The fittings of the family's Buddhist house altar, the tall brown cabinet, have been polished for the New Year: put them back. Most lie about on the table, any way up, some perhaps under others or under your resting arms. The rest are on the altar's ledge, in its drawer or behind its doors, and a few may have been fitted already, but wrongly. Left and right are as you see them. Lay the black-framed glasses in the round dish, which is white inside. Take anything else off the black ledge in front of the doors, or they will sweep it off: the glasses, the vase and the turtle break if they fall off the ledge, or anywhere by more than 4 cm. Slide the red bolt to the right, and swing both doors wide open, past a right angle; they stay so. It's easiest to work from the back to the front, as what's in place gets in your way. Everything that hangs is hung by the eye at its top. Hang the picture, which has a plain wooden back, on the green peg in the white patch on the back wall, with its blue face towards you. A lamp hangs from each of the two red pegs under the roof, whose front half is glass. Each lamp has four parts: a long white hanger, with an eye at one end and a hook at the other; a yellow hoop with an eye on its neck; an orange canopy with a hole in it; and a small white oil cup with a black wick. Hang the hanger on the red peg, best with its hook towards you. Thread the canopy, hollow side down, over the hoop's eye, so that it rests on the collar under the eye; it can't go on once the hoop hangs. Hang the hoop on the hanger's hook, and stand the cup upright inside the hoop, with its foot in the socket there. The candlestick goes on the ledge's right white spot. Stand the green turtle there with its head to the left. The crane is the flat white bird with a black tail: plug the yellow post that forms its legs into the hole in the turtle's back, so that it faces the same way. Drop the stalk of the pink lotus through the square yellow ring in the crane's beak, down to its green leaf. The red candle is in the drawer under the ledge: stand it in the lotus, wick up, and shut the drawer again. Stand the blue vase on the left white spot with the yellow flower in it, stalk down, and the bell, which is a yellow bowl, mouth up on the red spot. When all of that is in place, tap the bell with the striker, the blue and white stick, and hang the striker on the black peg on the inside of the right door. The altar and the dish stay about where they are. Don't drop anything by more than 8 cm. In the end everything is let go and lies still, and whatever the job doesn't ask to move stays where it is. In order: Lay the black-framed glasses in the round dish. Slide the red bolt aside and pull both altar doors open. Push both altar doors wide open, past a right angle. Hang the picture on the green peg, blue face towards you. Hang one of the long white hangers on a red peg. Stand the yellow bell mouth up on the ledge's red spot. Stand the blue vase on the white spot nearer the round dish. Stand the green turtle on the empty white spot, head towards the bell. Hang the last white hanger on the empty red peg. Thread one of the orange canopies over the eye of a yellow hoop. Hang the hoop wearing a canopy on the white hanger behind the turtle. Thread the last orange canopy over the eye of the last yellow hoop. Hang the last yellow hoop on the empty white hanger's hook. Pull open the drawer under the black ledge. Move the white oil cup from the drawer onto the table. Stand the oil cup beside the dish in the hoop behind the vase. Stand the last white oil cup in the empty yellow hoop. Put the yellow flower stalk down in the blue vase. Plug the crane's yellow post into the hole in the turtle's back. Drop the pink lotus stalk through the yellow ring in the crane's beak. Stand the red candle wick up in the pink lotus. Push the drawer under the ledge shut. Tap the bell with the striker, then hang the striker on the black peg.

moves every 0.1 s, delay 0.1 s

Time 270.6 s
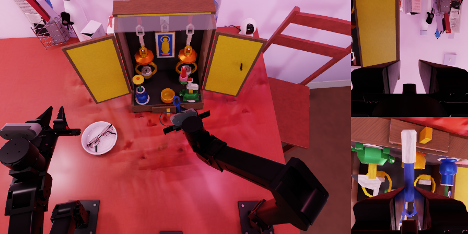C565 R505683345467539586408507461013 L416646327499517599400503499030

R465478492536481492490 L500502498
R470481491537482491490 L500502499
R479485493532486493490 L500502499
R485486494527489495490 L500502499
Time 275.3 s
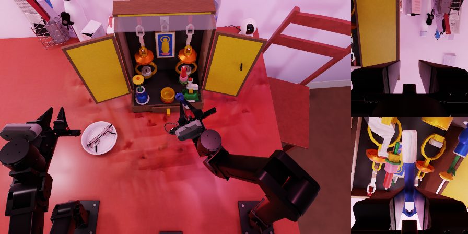C565 R508667345460493591413535464013 L416647327499518598400503499030

R556487516494519514490
R556487516495519513490
R556488517497520513490
R555487518499520513490
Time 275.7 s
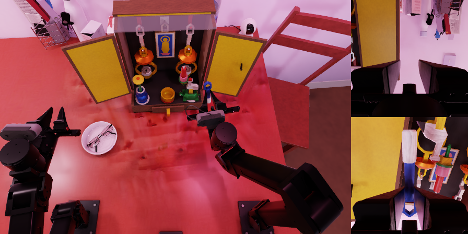C565 R533661352489496599402516490013 L416647327499518598400503499030

R556486518500520513490
R546488514501517511490
R537492511501514509490
R518496506501507505490
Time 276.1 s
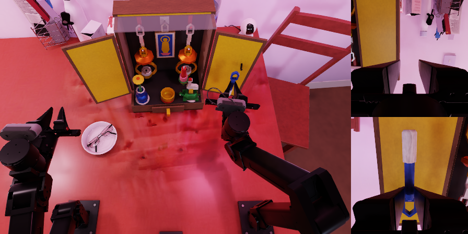C565 R552657358515496599401502515013 L416647327499518598400503499030

R506498503500503503490
R499498502
R498498502
R498497501
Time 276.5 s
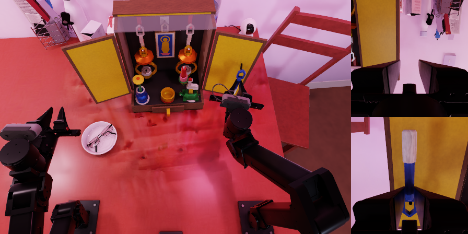C565 R556657359520497598402500520013 L416647327499518598400503499030

R498497501
R498497501
R499497501
R499497501
R499497501
R499498501
R499498501
R499498501
R499498501
R499498501
R499498500
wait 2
R500500503501499499490
R500500506
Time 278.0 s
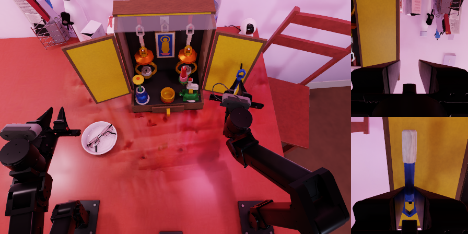C565 R556657359520497598402499520013 L416647327499518598400503499030

R501500507
R501499507
R501499507
R501499506
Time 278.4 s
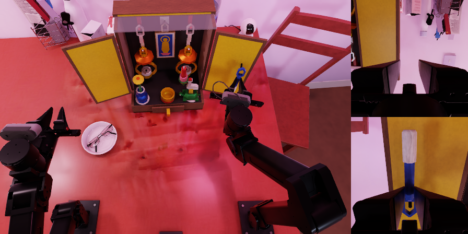C565 R556657361519496598402499519013 L416647327499518598400503499030

R501500507
R501501508
R501501507
R501502506
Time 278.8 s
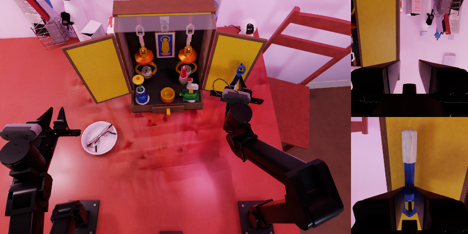C565 R556658364519497598402499519013 L416647327499518598400503499030

R501502507
R501502506
R501503504
R500505503
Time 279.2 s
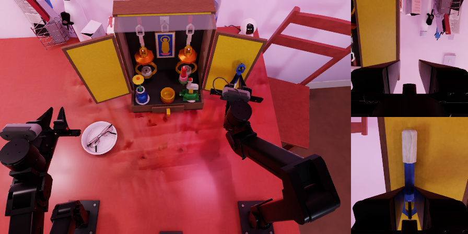C565 R557659366519497598402499519013 L416647327499518598400503499030

R500505502
R500506501
R501507501
R501509500
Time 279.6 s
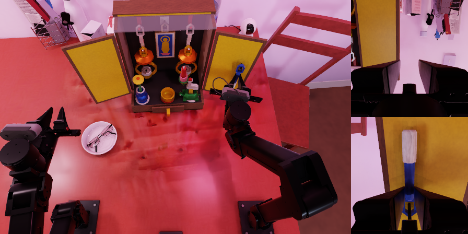C565 R557660367519496598402499519013 L416647327499518598400503499030

R501509500
R501511500
R501513500
R501512499497500498490
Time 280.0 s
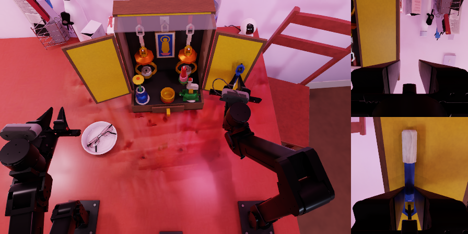C565 R557660367519493598402497519013 L416647327499518598400503499030

R500500500500500500490
hold
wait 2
R500502500500500500516
R500502500500500500516
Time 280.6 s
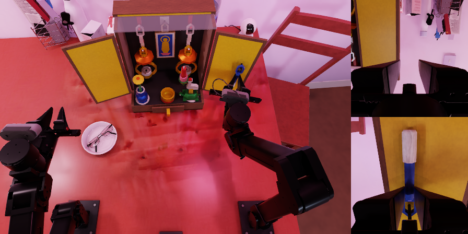C565 R557660367519493598402497519014 L416647327499518598400503499030

R500501500500500500513
hold
hold
hold
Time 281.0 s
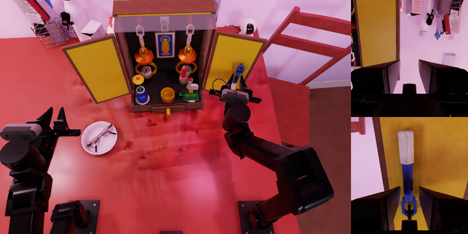C565 R557661367519493598402497519028 L416647327499518598400503499030

hold
R498501487
R495502475
R500494469498499499500
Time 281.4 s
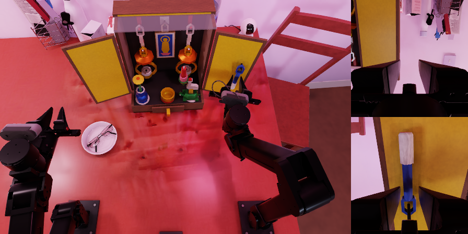C565 R556661366518493598402497518028 L416647327499518598400503499030

R507486470497498498500
R520477473493495497500
R528475475489492495500
R528480468487490496500
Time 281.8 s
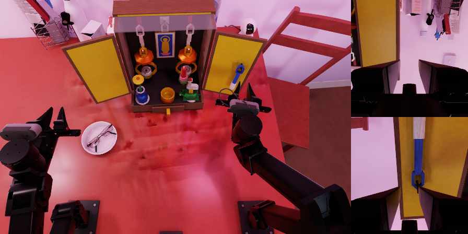C565 R561652353515496599401499515028 L416647327499518598400503499030

R523489460485489497500
R517496453486490500500
R512501448486490501500
R506506456488492502500
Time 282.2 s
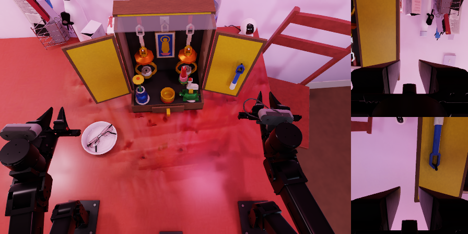C565 R571645337504509600400502504028 L416647327499518598400503499030

R502507464491494502500
R500507480494496501500
R499502492498498501500
R499499498
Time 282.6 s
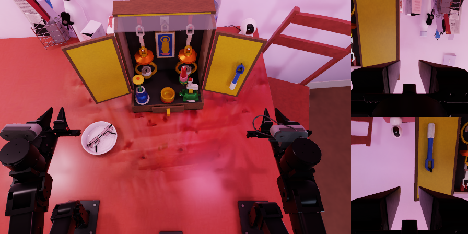C565 R573647326498518598400500498028 L416647327499518598400503499030

R499497499
R499497499
R499497499
R499497499
R500497499
R500497499
R500497499
R499497499
R499497499
R500497499
R500497499
R500497499
R499497499
R499497499
R500497499
R500497499
R500497499
R500497499
R499497499
R499497499
R499497499
R500497499
R500497499
R500497499
R500497499
R500497499
R500498499
hold
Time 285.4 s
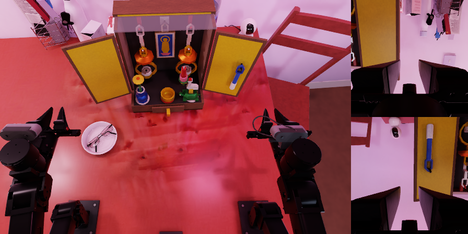C565 R572647326497519598400499497028 L416647327499518598400503499030

hold
hold
hold
hold
